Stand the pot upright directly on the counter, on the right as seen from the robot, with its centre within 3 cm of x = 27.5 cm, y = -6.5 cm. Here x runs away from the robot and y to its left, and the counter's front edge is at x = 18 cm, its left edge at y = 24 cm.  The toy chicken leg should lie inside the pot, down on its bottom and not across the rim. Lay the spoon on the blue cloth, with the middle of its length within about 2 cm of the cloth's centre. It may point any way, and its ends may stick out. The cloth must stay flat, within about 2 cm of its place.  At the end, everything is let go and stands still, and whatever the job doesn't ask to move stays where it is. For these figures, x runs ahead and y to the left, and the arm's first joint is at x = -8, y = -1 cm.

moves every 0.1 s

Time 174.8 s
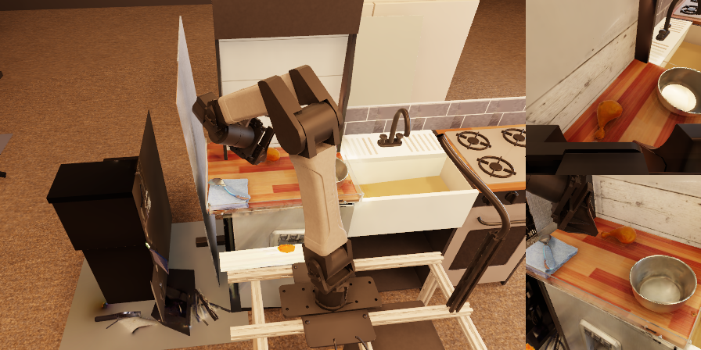C542 R494665453551559562572510431052

R502497503503503501500
R502497503503502501500
R502497503
R501498502
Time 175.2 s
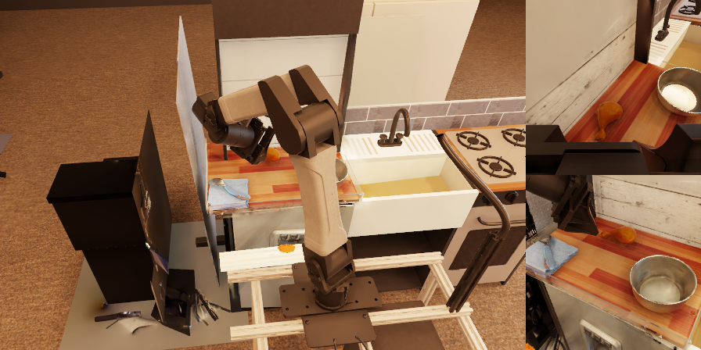C542 R494665454552558563571512431052

R501498501
hold
hold
hold
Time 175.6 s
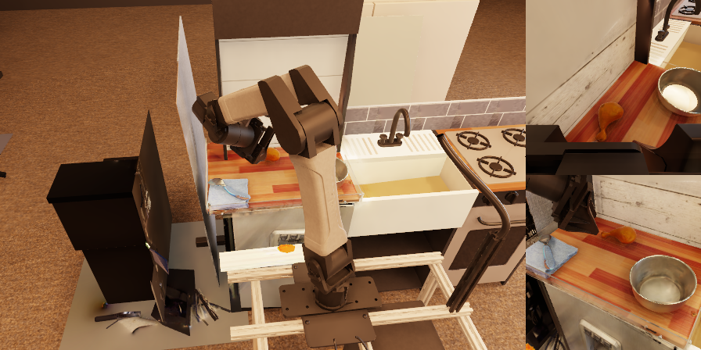C542 R494665454552558563571512431052

hold
R500505507
R500510515
R501516520
R503521522496499497500
